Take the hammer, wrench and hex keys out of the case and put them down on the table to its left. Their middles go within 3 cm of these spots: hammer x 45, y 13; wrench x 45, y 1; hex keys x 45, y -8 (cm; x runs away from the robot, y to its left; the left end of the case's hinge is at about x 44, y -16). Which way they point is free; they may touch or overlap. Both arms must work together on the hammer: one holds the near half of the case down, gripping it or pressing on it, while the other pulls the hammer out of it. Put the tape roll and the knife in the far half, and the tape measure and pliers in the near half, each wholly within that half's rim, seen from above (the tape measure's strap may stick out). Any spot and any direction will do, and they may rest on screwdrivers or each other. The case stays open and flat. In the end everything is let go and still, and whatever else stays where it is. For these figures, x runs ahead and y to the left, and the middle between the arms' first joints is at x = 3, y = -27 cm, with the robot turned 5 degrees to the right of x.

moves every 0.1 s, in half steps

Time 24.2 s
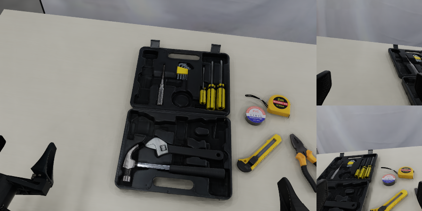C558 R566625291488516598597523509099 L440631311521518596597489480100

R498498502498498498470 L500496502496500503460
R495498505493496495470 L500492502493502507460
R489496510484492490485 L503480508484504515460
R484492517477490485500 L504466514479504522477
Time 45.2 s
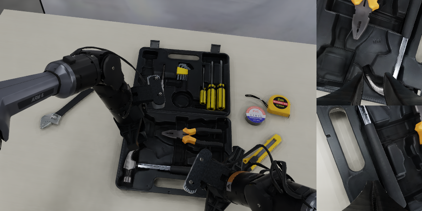C558 R528666303472588538547478586000 L494658327530595490513485402023

L558500460491522495500
L558502458489522496500
L564502455489524496500
L568502455489524494500
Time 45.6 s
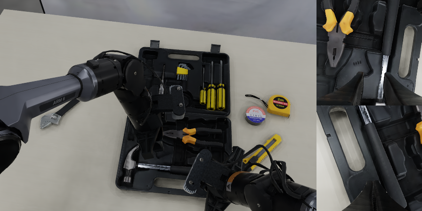C558 R528666303472588538547478586000 L504659321530594482500482402023

L554502461489520496500
L542512469491516495500
L532522475493512497500
L529526479493510497500
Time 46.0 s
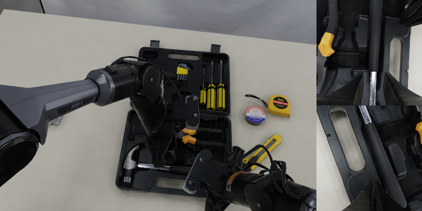C558 R528666303472588538547478586000 L510661316529593476491478403023

L528524483495508497500
L526518488495506497500
L521510493497504496500
L515510495
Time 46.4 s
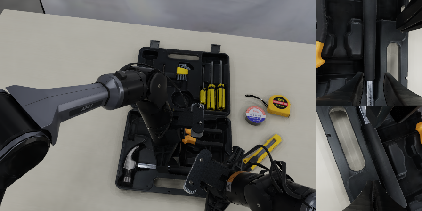C558 R528666303472588538547478586000 L512664314528592474487476404023

L512514498
L512518496
L509520494
L507518493
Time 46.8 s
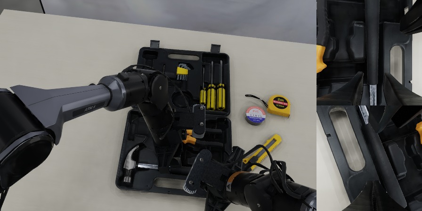C558 R528666303472588538547478586000 L513665315529592474487477403023

L505514491
L505510491
L505508491
L503508491
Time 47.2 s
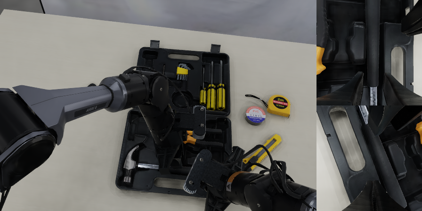C558 R528666303472588538547478586000 L513667314530592474487477404023

L501506494
L501504496
hold
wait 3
R496508501498500498500 L500506502
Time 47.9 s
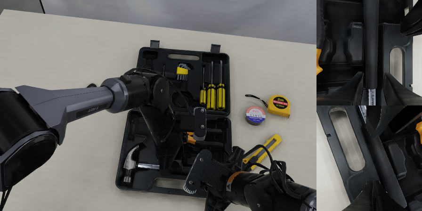C558 R528666303473589537547478586000 L514667314530592473487476404023

R490516504495500497500 L502512502498500502500
R492522501493500495500 L500520502
R494522501493500495500 L500526502497498505500
R498520498495498495500 L501526504
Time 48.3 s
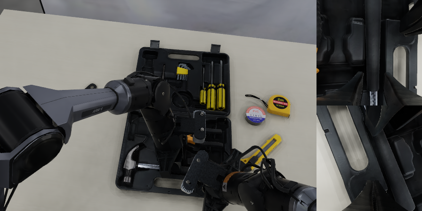C558 R528670303475591534548481586000 L513671314528592472488475404023

R499520496495498495500 L500524502499498504500
R499518494495498495500 L500520502
R499516496495498497500 L498518502498498502500
R499516496495496497500 L498512502
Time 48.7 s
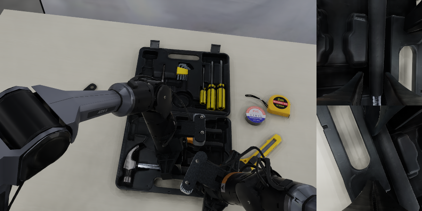C558 R528672303477592532548482586000 L513674314527592471489473404023

R499514494495496497500 L498514502498500502500
R501514494495498497500 L498514502498500502500
R501514494495500497500 L496512503
R503514491495500497500 L497510505
